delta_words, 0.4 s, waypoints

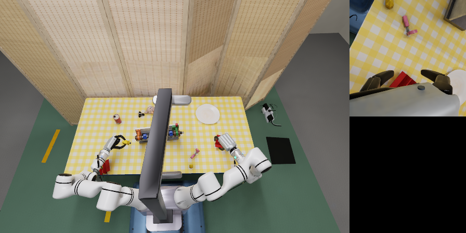R 299 1173 517, -33 93 17, -45 -32 84, 48, tips -7 66 135, -6 134 142, -14 89 85, -32 88 81, -51 93 79. L -334 1196 535, 94 31 15, -12 -11 99, 25, tips 13 72 133, 16 121 140, 20 86 84, 37 87 77, 56 94 73. Camera 1365, 1 85 53, 100 -1 0

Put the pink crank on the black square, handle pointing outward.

R tipaway 0 open 4i500499500m500500500 L right 7 up 11 away 7 tipnear 2 tipright 16 close 25t500500500i500500500m500500500
